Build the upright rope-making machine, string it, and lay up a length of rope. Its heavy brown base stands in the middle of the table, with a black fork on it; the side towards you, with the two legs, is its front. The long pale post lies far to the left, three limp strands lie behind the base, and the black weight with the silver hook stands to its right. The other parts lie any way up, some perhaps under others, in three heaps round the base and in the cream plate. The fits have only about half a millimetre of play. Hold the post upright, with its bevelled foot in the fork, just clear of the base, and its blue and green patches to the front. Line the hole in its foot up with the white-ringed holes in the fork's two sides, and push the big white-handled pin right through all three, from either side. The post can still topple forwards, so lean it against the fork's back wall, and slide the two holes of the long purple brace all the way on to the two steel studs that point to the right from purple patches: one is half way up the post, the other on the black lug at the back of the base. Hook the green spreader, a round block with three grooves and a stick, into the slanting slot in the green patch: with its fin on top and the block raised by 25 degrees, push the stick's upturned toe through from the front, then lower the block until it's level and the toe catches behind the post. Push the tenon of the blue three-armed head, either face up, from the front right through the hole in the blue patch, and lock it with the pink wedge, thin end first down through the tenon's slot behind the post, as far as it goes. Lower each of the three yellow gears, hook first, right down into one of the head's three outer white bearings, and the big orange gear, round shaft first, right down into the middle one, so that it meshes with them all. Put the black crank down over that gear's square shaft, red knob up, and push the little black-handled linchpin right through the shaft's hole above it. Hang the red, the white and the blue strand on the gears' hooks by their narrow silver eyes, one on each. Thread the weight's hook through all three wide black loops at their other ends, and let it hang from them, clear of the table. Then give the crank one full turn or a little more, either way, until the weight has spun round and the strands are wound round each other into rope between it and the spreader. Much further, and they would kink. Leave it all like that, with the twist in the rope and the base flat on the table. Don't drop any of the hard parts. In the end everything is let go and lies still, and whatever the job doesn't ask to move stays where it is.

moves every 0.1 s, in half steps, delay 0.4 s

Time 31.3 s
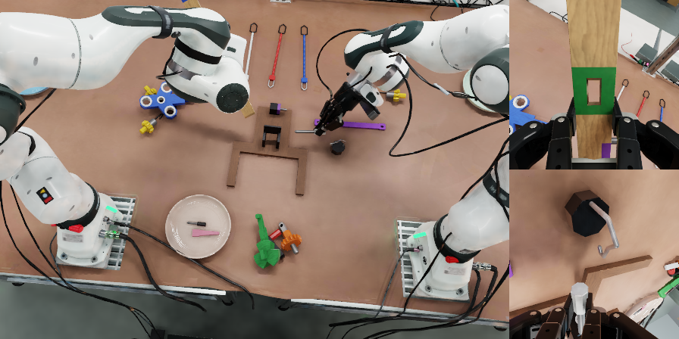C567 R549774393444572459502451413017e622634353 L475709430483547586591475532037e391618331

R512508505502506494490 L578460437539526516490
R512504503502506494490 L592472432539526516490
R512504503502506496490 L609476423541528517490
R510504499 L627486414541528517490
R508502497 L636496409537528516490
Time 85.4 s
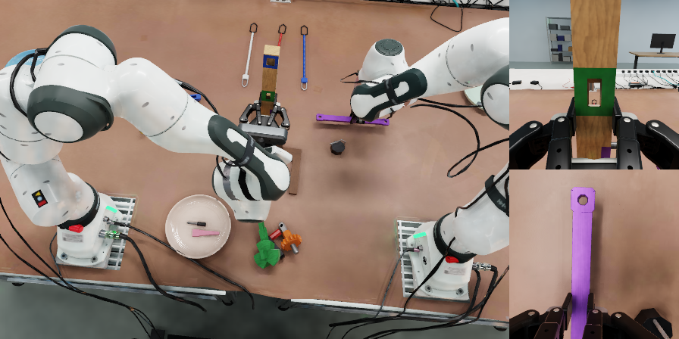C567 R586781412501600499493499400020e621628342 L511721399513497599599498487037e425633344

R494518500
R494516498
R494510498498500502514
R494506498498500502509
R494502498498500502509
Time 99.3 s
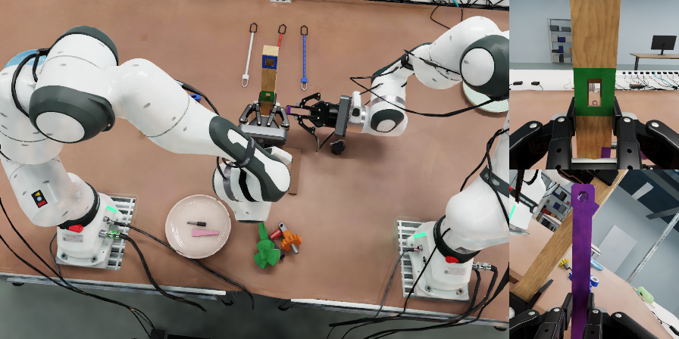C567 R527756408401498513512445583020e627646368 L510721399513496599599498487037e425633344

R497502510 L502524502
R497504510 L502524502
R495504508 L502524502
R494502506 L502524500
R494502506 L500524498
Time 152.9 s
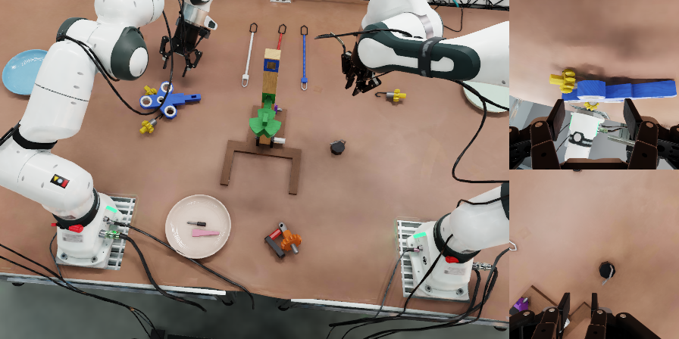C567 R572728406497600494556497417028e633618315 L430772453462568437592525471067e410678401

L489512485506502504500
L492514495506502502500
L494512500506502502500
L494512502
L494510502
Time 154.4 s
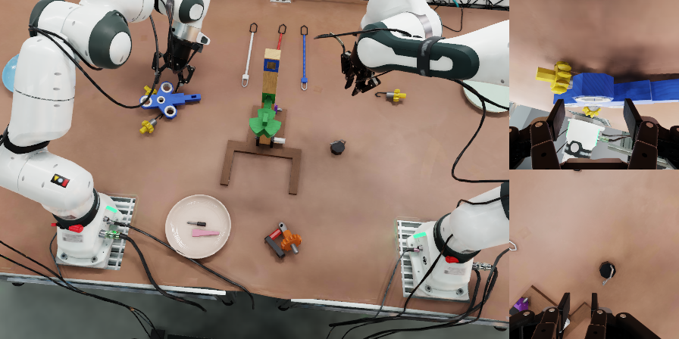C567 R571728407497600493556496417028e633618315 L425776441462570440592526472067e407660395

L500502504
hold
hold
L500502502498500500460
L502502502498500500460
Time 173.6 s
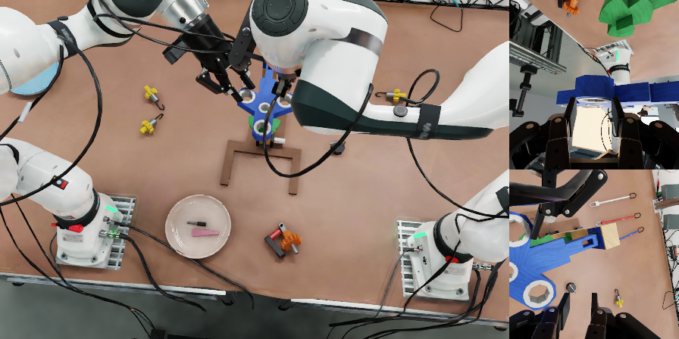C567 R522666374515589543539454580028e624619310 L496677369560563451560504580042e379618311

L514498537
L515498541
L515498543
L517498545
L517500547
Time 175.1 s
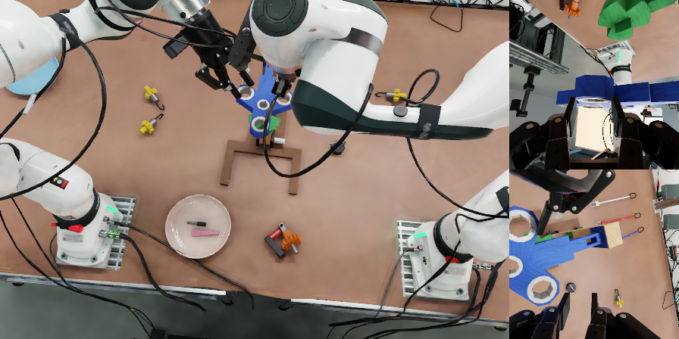C567 R522666374515589543539454580028e624619310 L495677371558563449563505578042e380618314

L520502557
L520504555
L517504553
L517504551
L517504551
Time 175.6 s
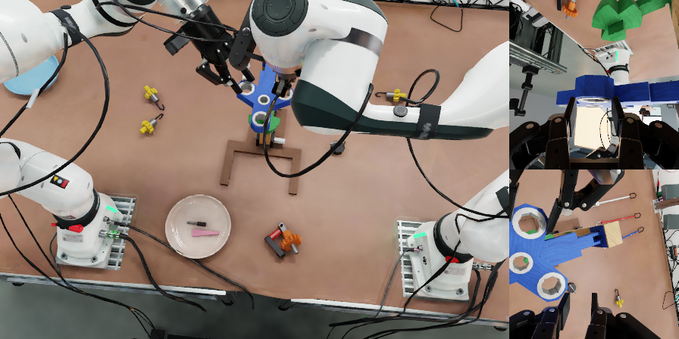C567 R522666374515589543539454580028e624619310 L496677374559562449562505578042e381618316

L517504551
L517504549
L517504549
L517504549
L519504549
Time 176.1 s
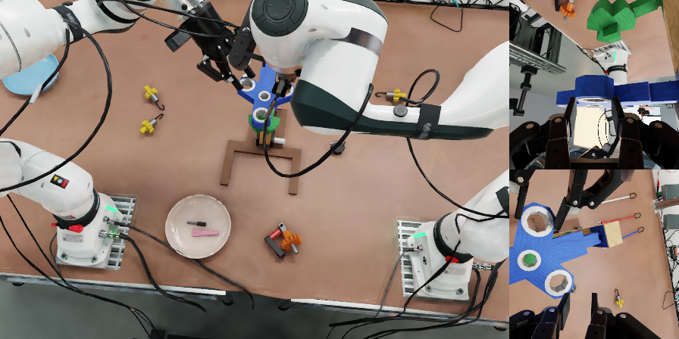C567 R522666374515589543539454580028e624619310 L496677376559562449562505578042e382617318

L500500500500500500490
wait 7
L504508504
L507516508
L509516513500500502490
L509514517500500504490
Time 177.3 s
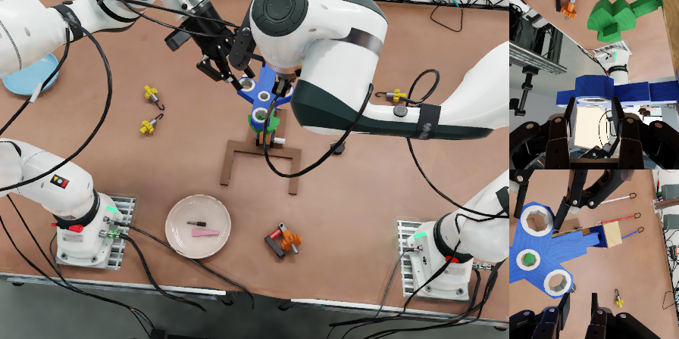C567 R522666374515589543539454580028e624619310 L496677376559562448562506578042e382617318

L509514521501500508490
L510512527501500510490
L512512531501500510490
L514512535499498508490
L514512537496498504490
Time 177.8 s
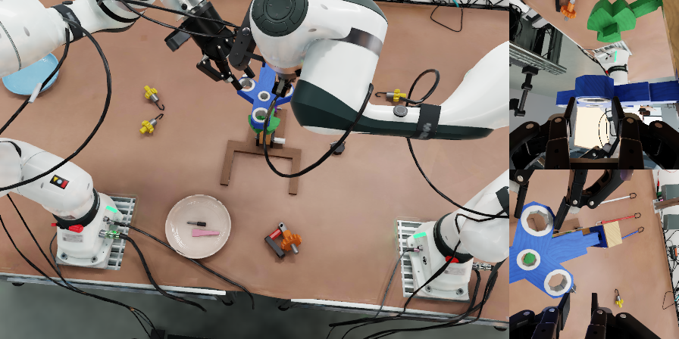C567 R522666374515589543539454580028e624619310 L496677376559563449562505578042e382617319

L515514539496496498490
L515516543494496496490
L515518545493496492490
L515518547493496490490
L517520549493494486490
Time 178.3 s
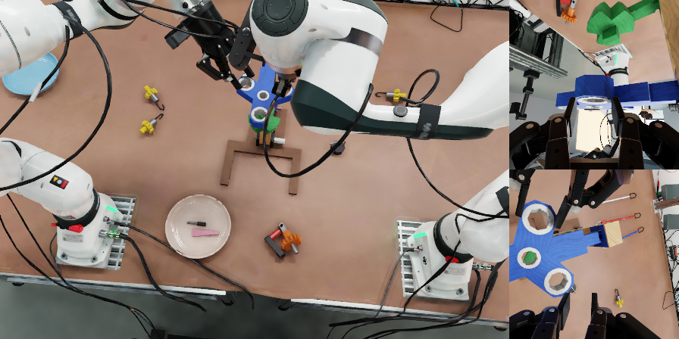C567 R522666374515589543539454580028e624619310 L495677377557565449563505577042e382617319

L519518549493494488490
L519518551495494490490
L521518551496494496490
L521516551496492498490
L521516551496492502490
L521514551498492504490
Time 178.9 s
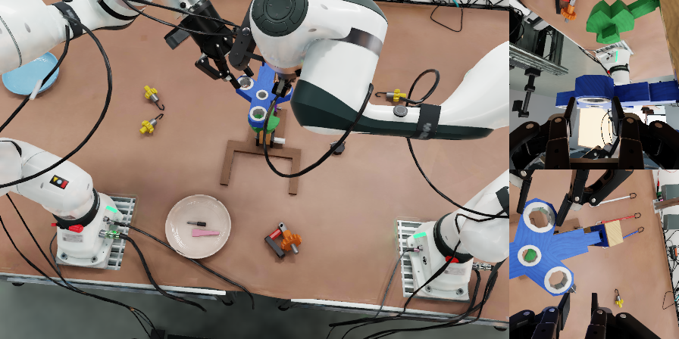C567 R522666374515589543539454580028e624619310 L495677377558562448565504576042e382617320

L521514549498492504490
L521514549498492504490
L521514549498492504490
L521514549498492504490
L521514549498492504490
L521514549498492504490
L500500500500500500490
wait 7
L502498500498498500490
L502498500498496500490
L504496498496494502490
L506494498494492502490
L506494498494492502490
L506494498494494502490
L506496498496494500490
L506496498496494500490
L506496500496494500490
L506496500
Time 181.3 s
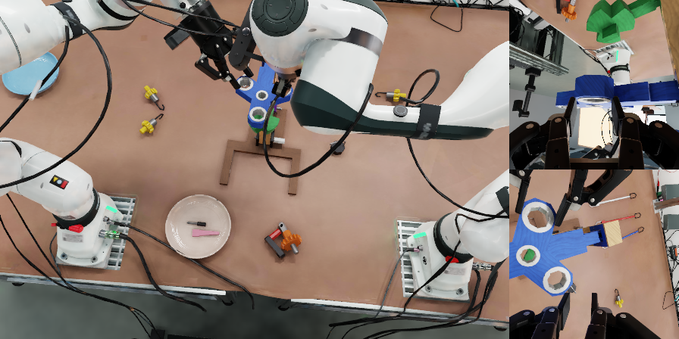C567 R522666374515589543539454580028e624619310 L495677377558562448564504576042e382617320

L504498500
hold
hold
L502500500
L502502504
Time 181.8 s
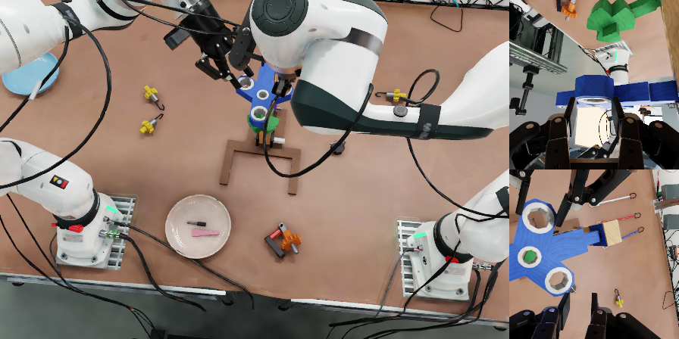C567 R522666374515589543539454580028e624619310 L495677377559562448562506578042e382617319

L503502510500502502490
L505500514500502504490
L505500520501502508490
L508500524501502510490
L508500530503502508490
L506500536503504508490
L507502540502504504490
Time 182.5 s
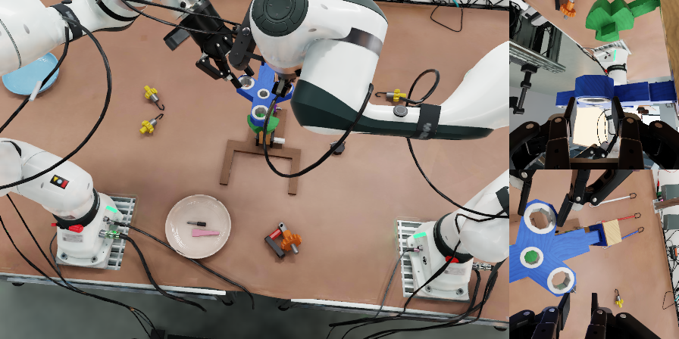C567 R522666374515589543539454580028e624619310 L496677377560562449561506579042e382617319

L507504544500504500490
L507506546500504496490
L505508550500502494490
L505508552499502490490
L507510554499502488490
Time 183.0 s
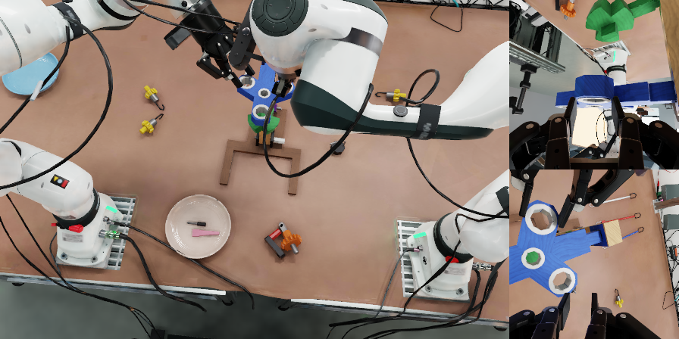C567 R522666374515589543539454580028e624619310 L496676378559562449561507579042e382617319

L507510552499502490490
L507508548499504492490
L509506546500504498490
L509506546
L511504545500502504490
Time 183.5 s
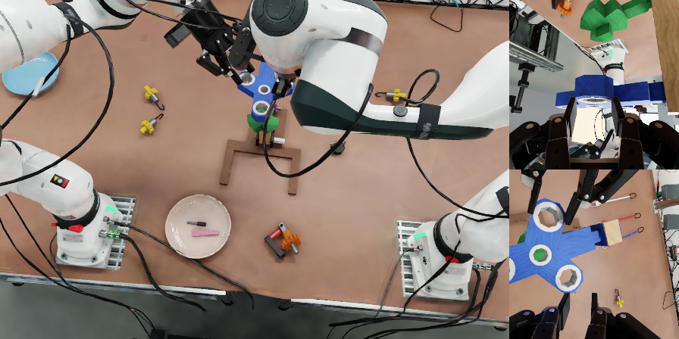C567 R522666374515589543539454580028e624619310 L496677380561560449561505579042e382617321

L511504545500502506490
L511504547502502506490
L509504548502502506490
L509504544502504504490
L509504542502504504490
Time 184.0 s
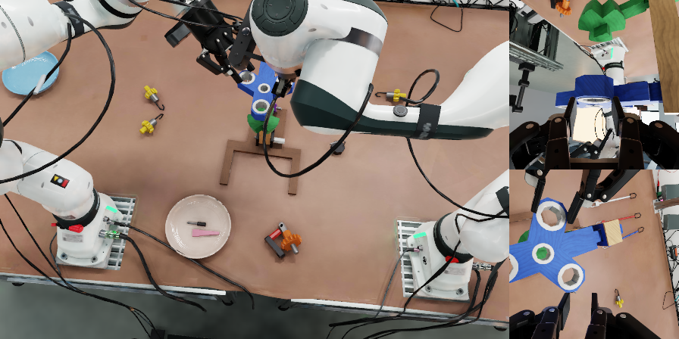C567 R522666374515589543539454580028e624619310 L496677381561560448561505579042e383617322

L509506540502504504490
L508506538502506506490
L500500500500500500490
hold
hold
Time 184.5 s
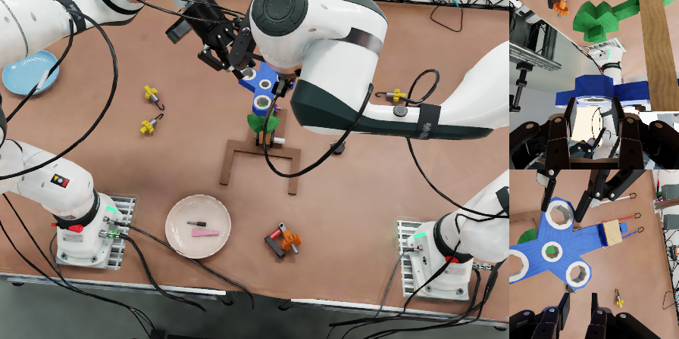C567 R522666374515589543539454580028e624619310 L496677384562560449561505579042e383617323

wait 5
R509520485 L500500502500500500515
R518540471498498500500 L500500502500500500515
R525562454496496500500 L493492508500500500515
R532578440494496502500 L485488511500502502508
R540582433494496504500 L479486511
R539558447 L480492503498504504500
R535556448496496504500 L472490504498506504500
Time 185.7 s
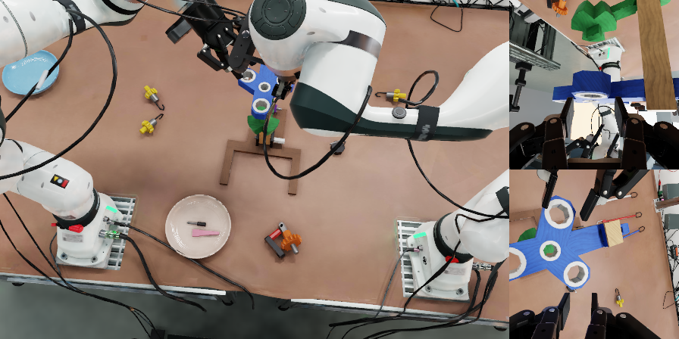C567 R522669372516589542537455581028e625619309 L496676385563559450560504580057e383617323

R528558444494496506500 L464486508496506506500
R522570434492494507500 L457480513496508506500
R521558449494496504500 L463488510499508508500
R515560447494496504505 L445512510491504511500
R506562443492496505505 L428536507485500515500
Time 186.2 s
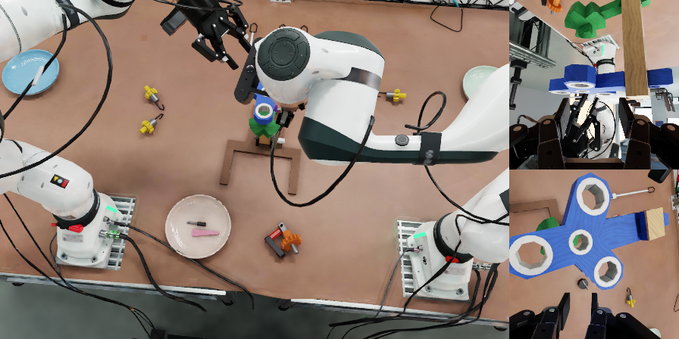C567 R524681363515591540535458584028e629618305 L494671388566558452558502581057e382617323

R500558444492496507500 L420548503483498517500
R494562440492496507500 L410560502475494518500
R486562439490494505500 L404566498471490520500
R489550449492496505500 L419560491475492518500
R477554447490496505500 L421558489475494518500
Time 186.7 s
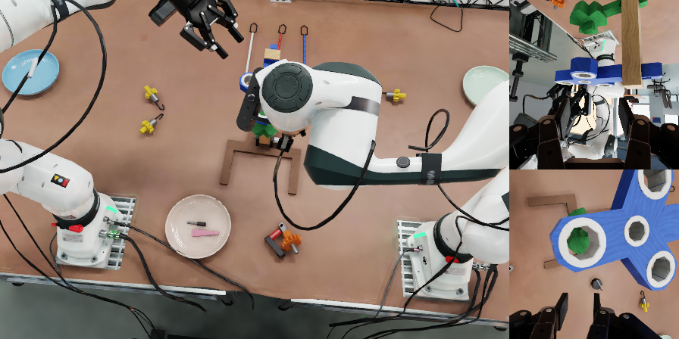C567 R523692353513592536532462587033e631618303 L487668392567555450556507583057e381617324

R466558446488494505500 L425554485477494518500
R456568439486494505500 L421554485475494518500
R465556450488496503500 L435546484481498515500
R459556451488496503500 L439544484483500515500
R453554451488494503500 L443542482485500515500
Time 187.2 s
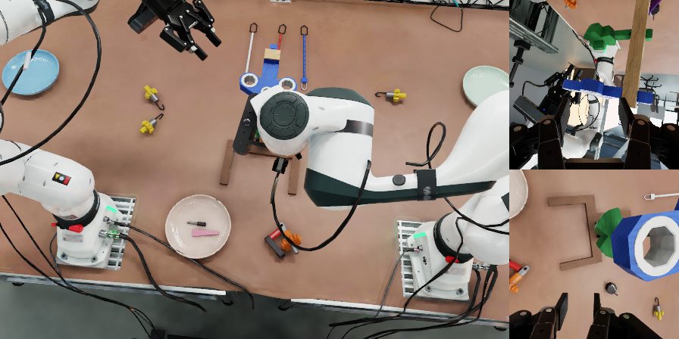C567 R520700345510594533529465589033e630618303 L475675395569550448548523585057e380617324

R440556446486494503500 L441542482485500515500
R451544455488496503500 L449538481489502513500
R443544456488496503500 L459532481493504510500
R437544458488494503500 L471526478495508510500
R429548454488492503500 L476522475497508510500
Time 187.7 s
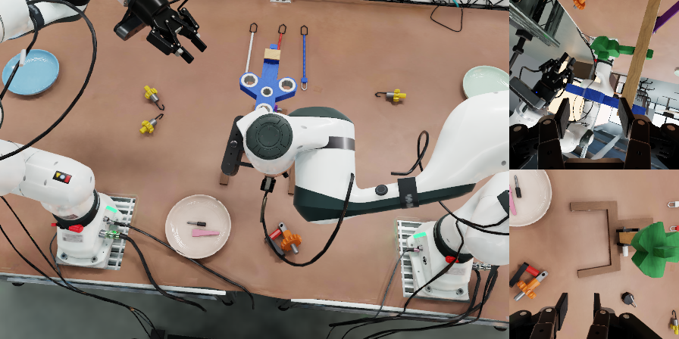C567 R513709337508595529525470592033e624619306 L467679396571547447542532585057e379617325

R442540464490494503500 L478520475497510510500
R436542468490494503500 L478520477499508510500
R430544470492494503500 L483516481499506508500
R422548469492492505500 L489512489498504506500
R436538476494494502500 L495506492
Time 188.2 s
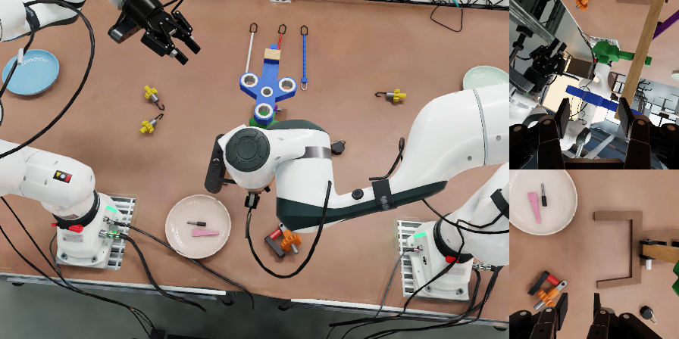C567 R502718328506598521521478595033e614622312 L463681396571546446541535584057e379617325

R432542476494492502500
R428544477494492502500
R418548473494492504500
R434538478494494504500
R431542480494494504500
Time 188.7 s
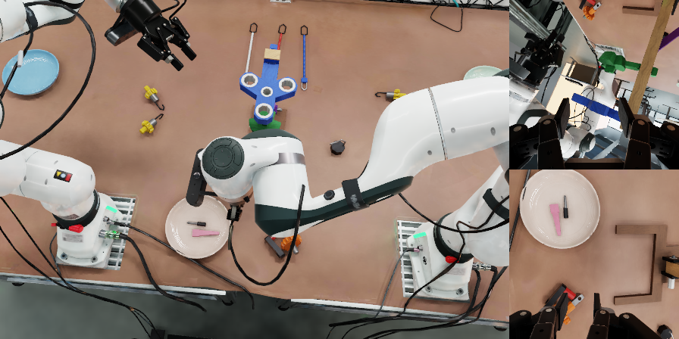C567 R492726323505599515517484597033e603627318 L461683394567548444542538583057e379617324

R429546483494492504500
R421550483492490505500
R435540486494492504500
R431548488494492504500
R429552493494490504500
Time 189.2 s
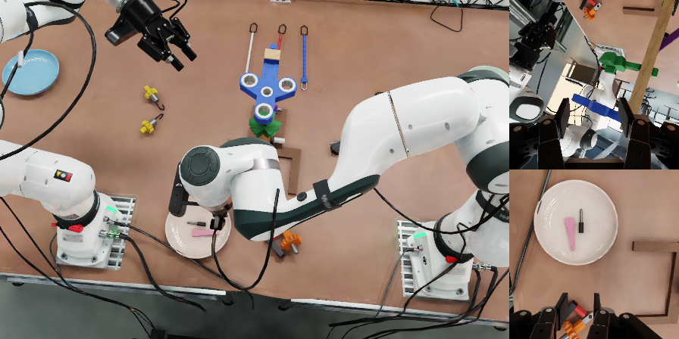C567 R481735318504599510513489599033e593634322 L461683394567548444542538583057e379617324

R423558493492488505500
R438546496494488504500
R438554500494488504500
R436558502494488504500
R446544503496490504500
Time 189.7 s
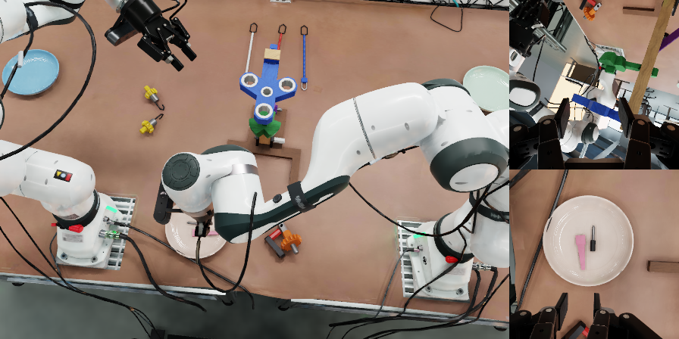C567 R470745315503600505510494599033e583644325 L461683394567548444542538583057e379617324

R448548505496490504500
R454548509496490506500
R459546511496490506500
R463540510498492506500
R469532510498492506500
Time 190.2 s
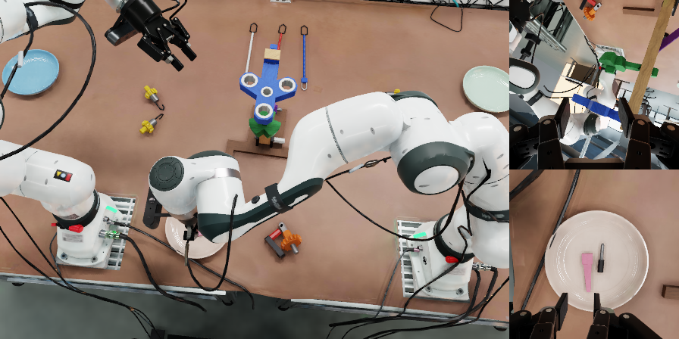C567 R462756315503600501507499600033e575654327 L461683394567548444542538583057e379617324

R472524508500492506500
R476518508500492506500
R478514507500492504500
R480510507500494504500
R480510507500494504500
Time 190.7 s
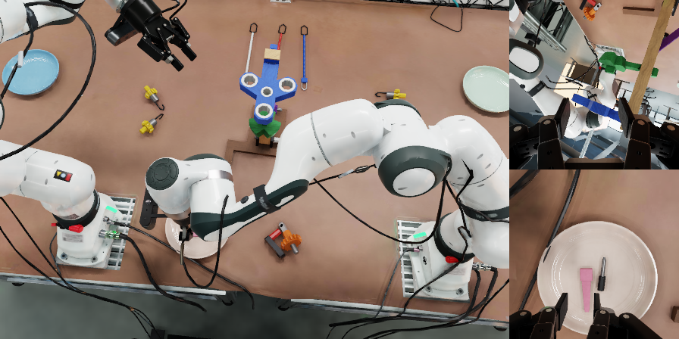C567 R458765316502600498505502600033e570662328 L461683394567548444542538583057e379617324

R482510507500494504500
R484508507502494504500
R486502507502494504500
R486498505502494506500
R488494505502494506500
